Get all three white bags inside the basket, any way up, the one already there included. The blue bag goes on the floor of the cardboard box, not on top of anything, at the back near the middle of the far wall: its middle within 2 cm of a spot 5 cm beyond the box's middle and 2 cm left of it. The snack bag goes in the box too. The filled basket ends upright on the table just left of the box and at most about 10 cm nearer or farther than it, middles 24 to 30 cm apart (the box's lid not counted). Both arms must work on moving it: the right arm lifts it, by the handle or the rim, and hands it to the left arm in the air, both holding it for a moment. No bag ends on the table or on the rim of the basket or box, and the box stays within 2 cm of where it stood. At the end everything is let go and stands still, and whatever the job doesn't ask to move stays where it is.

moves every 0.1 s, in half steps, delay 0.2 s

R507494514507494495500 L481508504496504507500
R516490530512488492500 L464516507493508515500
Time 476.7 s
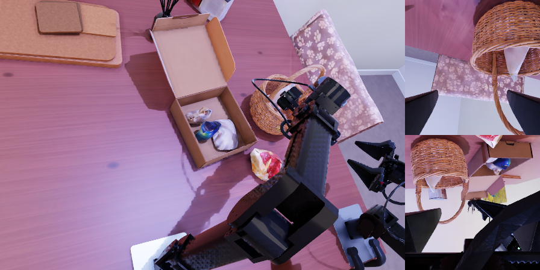C557 R653635327427540555435485425088 L627640348559566547433508574088

R520482541519478488495 L441526510489512522492
R519478545524470484495 L432532511486516528492
R514482533521474488500 L446526505489514522495
R514482531521474488500 L446526503489516522494
R518480541523474486500 L442526504489518524494
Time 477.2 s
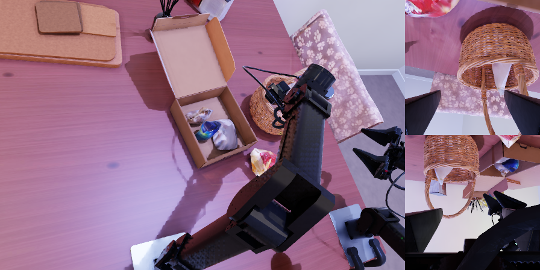C557 R659632337426541553441498419084 L616645351552576539436504577081

R517482536519478488500 L443524507489516522500
R517484536521476488493 L442528504487516524494
R520480541523474486493 L438528506487518526495
R517484536518478490500 L442526504487514524500
R517484536518476490500 L440526504487516524494
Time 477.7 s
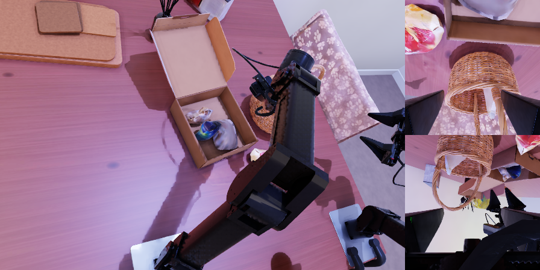C557 R664628347422542547455517412079 L603650353541587527444500583071

R520482541521474488500 L436528505487518526494
R517486536518478490500 L440526504489514524500
R517484534518478490500 L440528502487514524494
R520480541518476490500 L438526506487516526495
R517484534516480491500 L440526504487514522500
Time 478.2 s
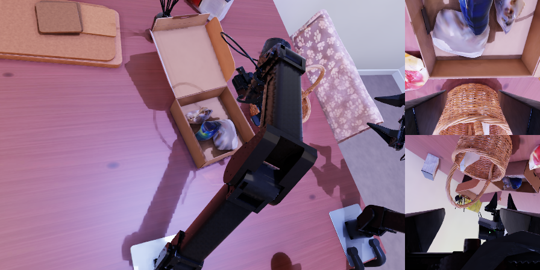C557 R669625357420544541473535410078 L589656356526595515453498588064

R513488527514482493489 L447522501488514520492
R511486525511484494489 L457518501488512518492
R511490525509484496494 L459518502489510516495
R509492518507488497500 L464514499489508514500
R506494511504490499500 L472510498492508511500
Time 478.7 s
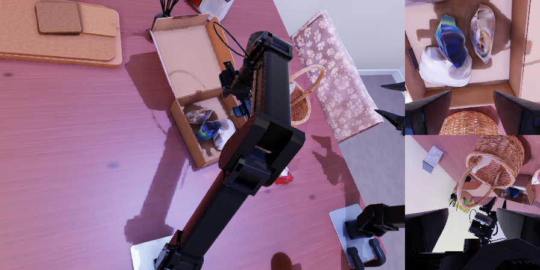C557 R674621366419547536489548413068 L577662359511599507462498592053

R502494509504492499500 L478508496494506509500
R502496509502494500500 L482508496494506507500
R502496509502494500500 L482508496493504505500
R504498509500494500500 L482508496493504505500
R503498507500494500500 L482508496493504505500
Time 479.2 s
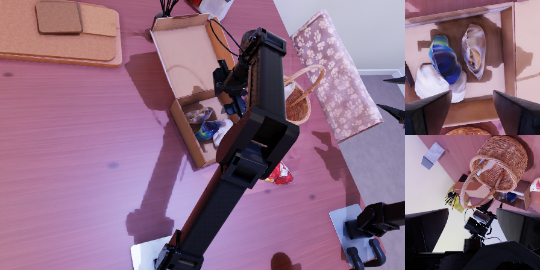C557 R676620370419548534496553416067 L572663359503600503466498594052

R503498507 L484506497495504505500
L489504494495502503500
L495502493
L497502493
L499502494
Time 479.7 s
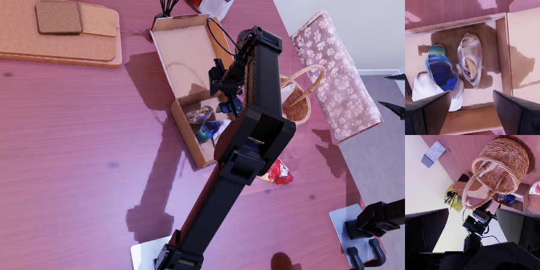C557 R677619372419548533500556417067 L569665360500600501467499595052

L499502494
L499502494
L499502496
hold
hold
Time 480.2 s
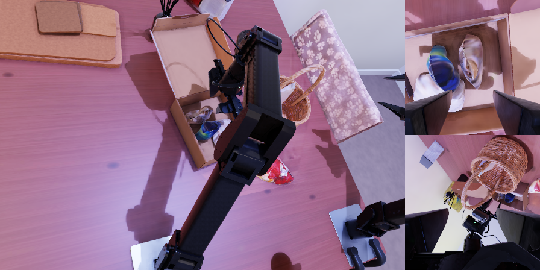C557 R677620372419549532500554416067 L568665359500600500468500595052

hold
hold
L500518500500502500500
L498536502500504500500
L497546504
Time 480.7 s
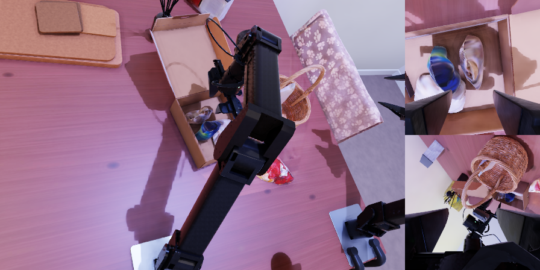C557 R676619372418548531500554416067 L568665359500600500468500595052

L499546506502504500500
L501540506
L501534504
L502530502
L502530502
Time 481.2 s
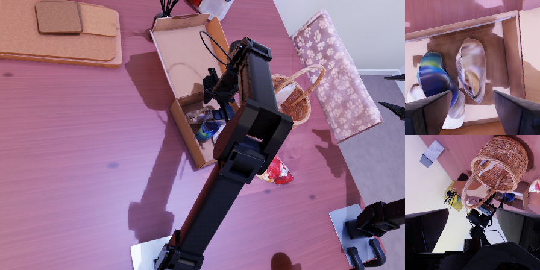C557 R676619372418548531500554416067 L568675359499600499470501595052

L500522500
L500512500
L500504498500500500460
L500502498500500500460
L500502498500500500462
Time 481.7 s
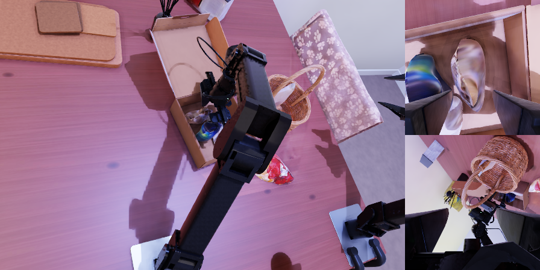C557 R676619372418548531500554416067 L568679359500600500470500595045

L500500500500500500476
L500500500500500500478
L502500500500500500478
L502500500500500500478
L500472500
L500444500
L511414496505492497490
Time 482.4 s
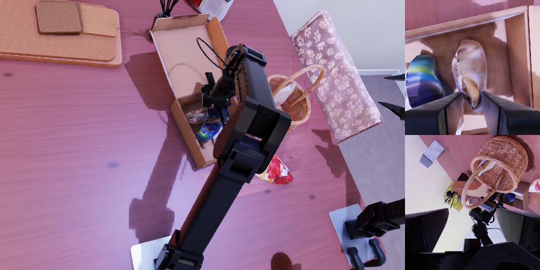C557 R676619372418548531500554416067 L568680359500600499470501595023

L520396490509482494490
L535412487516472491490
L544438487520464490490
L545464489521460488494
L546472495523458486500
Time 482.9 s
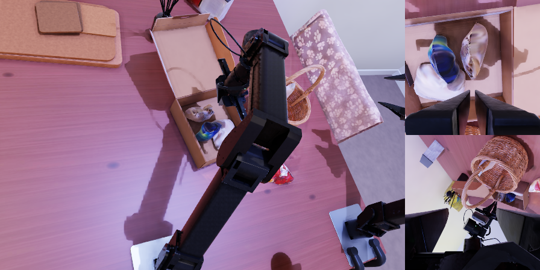C557 R676619372418548531500554416067 L572661358503600507460494592003

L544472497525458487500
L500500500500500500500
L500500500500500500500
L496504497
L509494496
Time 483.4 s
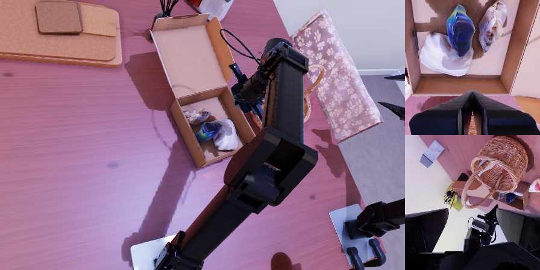C557 R676619372418548531499554416067 L580657356506598519443488581000

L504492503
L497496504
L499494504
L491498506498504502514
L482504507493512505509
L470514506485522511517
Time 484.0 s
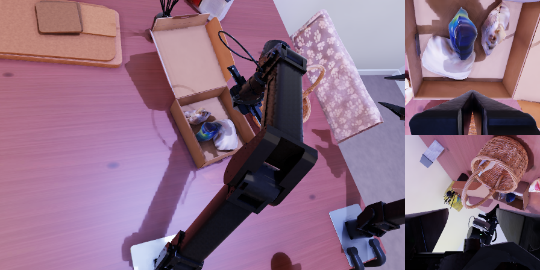C557 R676619372418548531500554416067 L580657356506598518443489581001

L467522503479532514511
L463524503476536516520
L463522501477534514514
L472516498483524511508
L476512497486520509512
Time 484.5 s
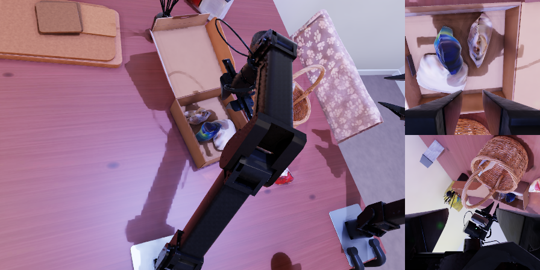C557 R676619372418548531499554416067 L574660358501600506459495591028

L480510498486518507512
L480512498486518507507
L482512496486516507500
L486508497491512506500
L486508497491512506508
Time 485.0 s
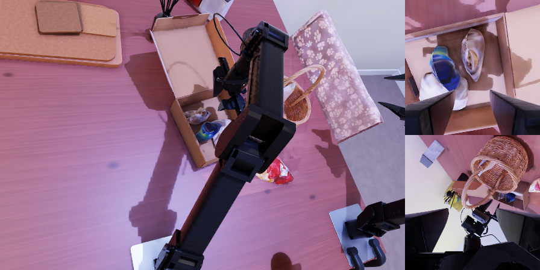C557 R676619372418548531499554416067 L569662359496600497472502596044

L484508499491512506508
L484510497489512506500
L489508494491508504500
L495504493494504501500
L497504495
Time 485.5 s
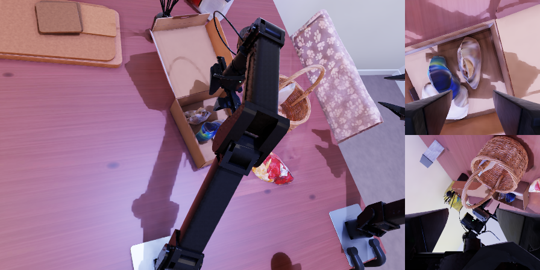C557 R676619372418548531499554416067 L566663360492599493480505598052

L497504495
L499504496
L501502496
hold
hold
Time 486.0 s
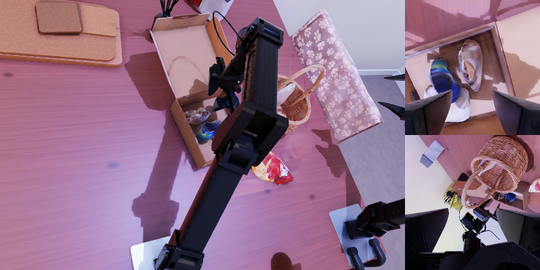C557 R676619372418548531499554416067 L566664359492599491481507598052

hold
hold
L498520498
L495540497500502500500
L494548501
L495542505506502499500
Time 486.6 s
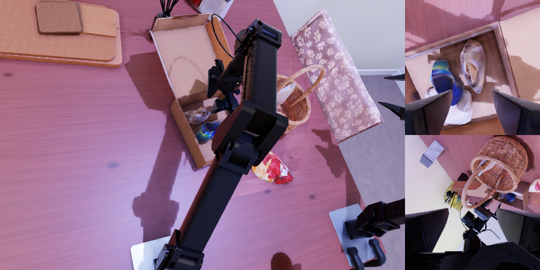C557 R676619372418548531499554416067 L565667358492599489481509598052

L497534505506502501500
L497528505
L497526504
L496526501
L498514502
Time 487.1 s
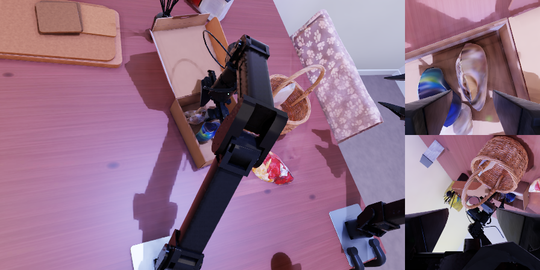C557 R676619372418548531499554416067 L565677358491599489483509598052

hold
L497496504502500500460
L497496504502500500460
L498496502502500500462
L498496502502500500474
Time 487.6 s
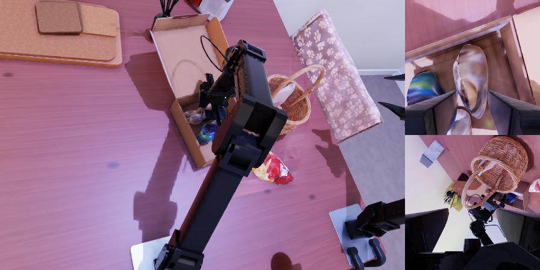C557 R676619372418548531499554416067 L564680357491599490483509598032

L500496502502500500475
L498496502502500500475
L502470502
L503444505
L516414503505492497490
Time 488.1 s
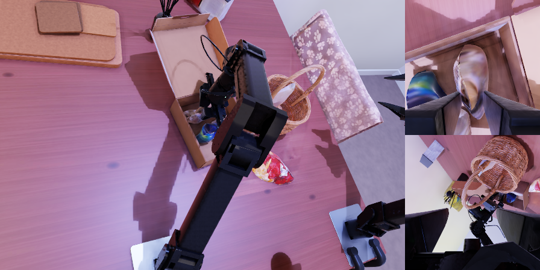C557 R676619372418548531499554416067 L564679358491599491483508598026

L525402499505484495490
L538420494510474490490
L543446490515466487490
L546470493518462483490
L547476499522462482490
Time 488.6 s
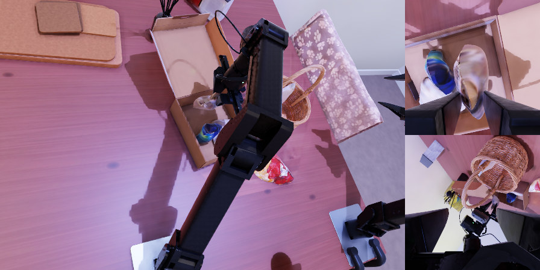C557 R676619372418548531499554416067 L569661359495600498473501596026

L547478501524462482490
L548478504524462482490
L548478506526460483490
L547478508524460482490
L545476507526460483490
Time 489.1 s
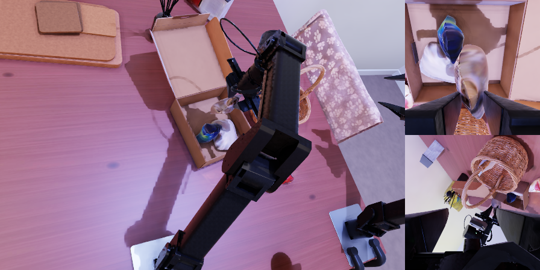C557 R676619372418548531499554416067 L579655357505599514448490585026

L543474509526460485490
L543474509526460485490
L543474509526460483490
L541474508526460483490
L541472508528460483490
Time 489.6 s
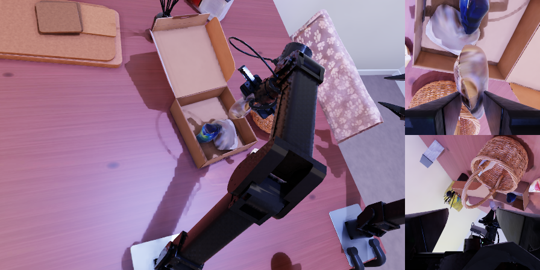C557 R676619372418548531499554416067 L589651357508594533425484564026

L541470510528460483490
L541470510528458483490
L541470510528458481490
L541470508528458481490
L543468511528458481490
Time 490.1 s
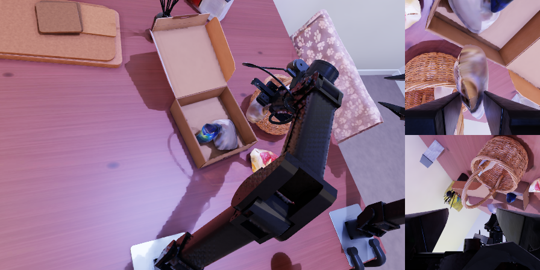C557 R676619372418548531499554416067 L599646356506586551409484538026

L545468511530458482490
L550468516530458484490
L555468520528458483490
L562476525524466484490
L565482530519472488490
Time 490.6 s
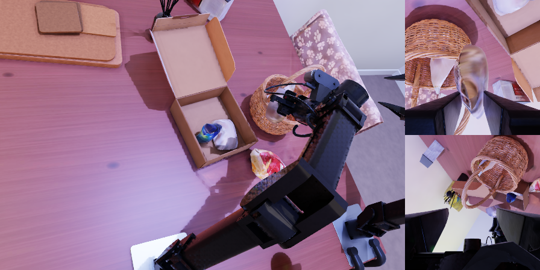C557 R676619372418548531499554416067 L610641357498574567401490508026

L561488531516476491490
L552504537511484496490
L543520548506490499490
L533524546504494499490
L508538542504496501490
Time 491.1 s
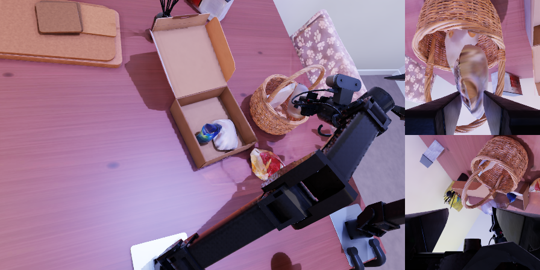C557 R676619372418548531499554416067 L624638363493568573400497493026

L487546542504496499490
L484542540504496499490
L490542531498498498490
L496538522495500497490
L494538519492498498490
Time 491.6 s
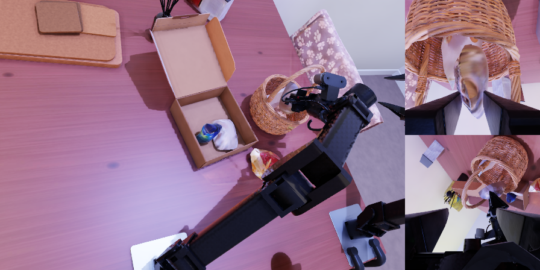C557 R676619372418548531499554416067 L625649372490569572401496490025

L490534516494498499490
L495520513496498499490
L498514512496498499490
L498516510496498499490
L496518507496498499490
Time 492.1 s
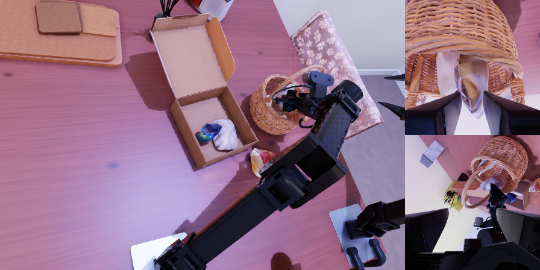C557 R676619372418548531499554416067 L623656375491574567401497490025

L496516509496498499490
L496514509496498499490
L496514509496498499490
L498510508
L501504506
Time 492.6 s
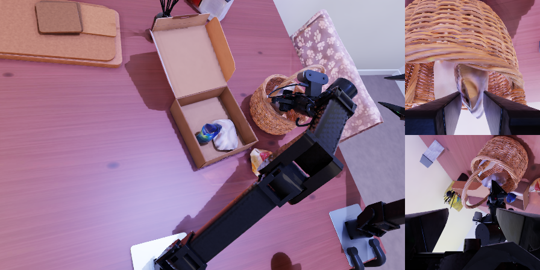C557 R676619372418548531499554416067 L622660375491577563401497490025

L503500507
L503500507
L501500506
L499500504
hold
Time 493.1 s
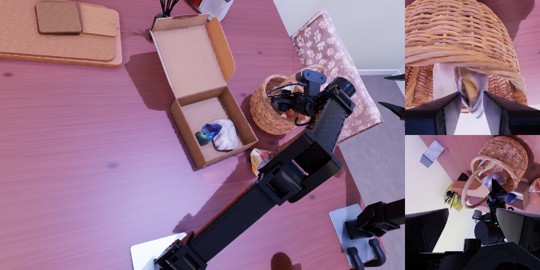C557 R676619372418548531499554416067 L622661376492578562401497491025

hold
hold
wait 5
L500506500500498502490
L500514498501496506490
L500514498499496504519
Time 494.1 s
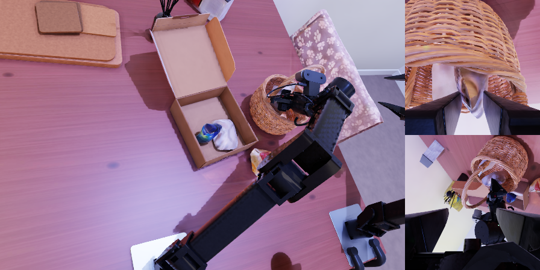C557 R676619372418548531499554416067 L622661376491577563401497490025

L500508498500498502519
L500500502500498500515
hold
hold
L498506498
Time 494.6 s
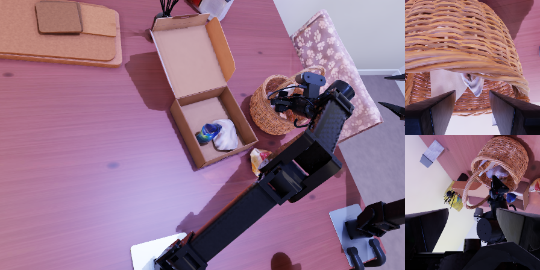C557 R676619372418548531499554416067 L622662376488576563401495488042

L498504498
L500480488502500500500
L505458476506502501500
L497434456504508503500
L487422442501512504500
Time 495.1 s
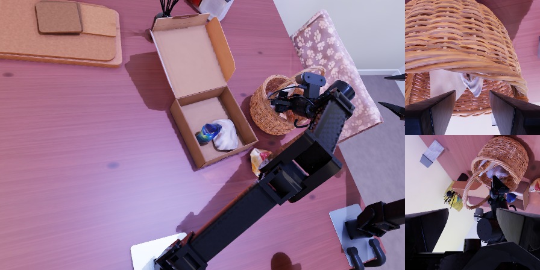C557 R676619372418548531499554416067 L622662375487577563401494488042

L466448438491522506505
L458476438480530508505
L452498445474532509505
L449504451474534509500
L446510456474534509500
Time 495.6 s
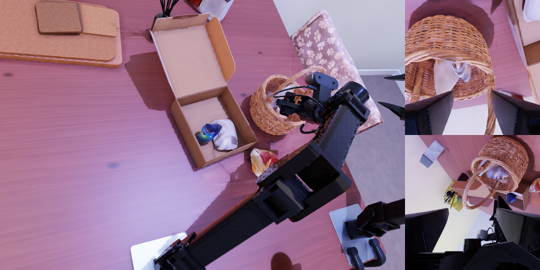C557 R676619372418548531499554416067 L616650362493580560400491501047

L444512464474534509500
L443518470474536507506
L441520471472536507506
L440520475472536507506
L440522475474536507500
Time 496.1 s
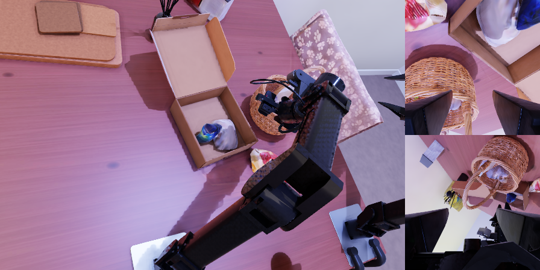C557 R676619372418548531499554416067 L602654354500591542405487527053

L437524477474536507500
L437524477474538507500
L439524479472538507509
L445526479474534505509
L464518485481526502505
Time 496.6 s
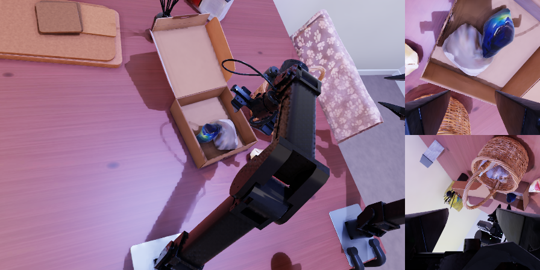C557 R676619372418548531499554416067 L586659349501598522415490552059

L472510486485522501500
L476512487485520501500
L476510489488516500500
L480508490488514500500
L486506491490512498500
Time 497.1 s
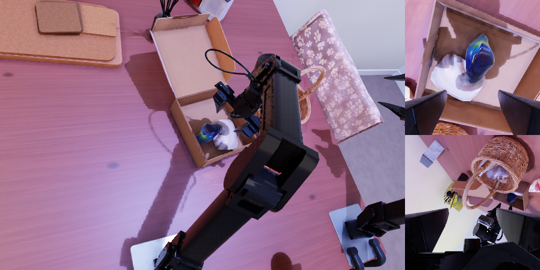C557 R676619372418548531499554416067 L576664347500600509425494566065

L490506490492512498500
L492504490493510496500
L491504492492510498500
L490506490490508498500
L493502493494508499500
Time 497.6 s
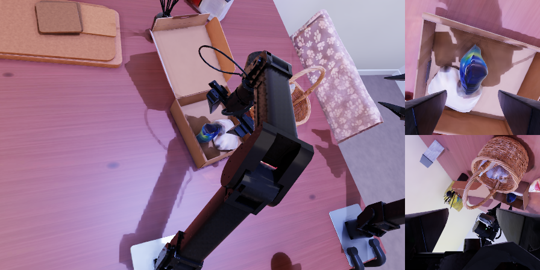C557 R676619372418548531499554416067 L572665346499600503430497571065

L497500493496506497500
L503498495
L503498495
L503498495
L503498495
